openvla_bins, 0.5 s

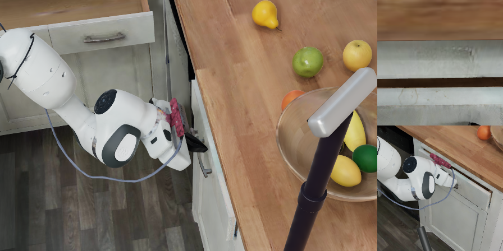R 39 64 1540, 70 34 63, 19 76 -63, 0. Camera 1107, 0 -64 -77

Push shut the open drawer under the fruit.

138 127 130 129 131 126 0
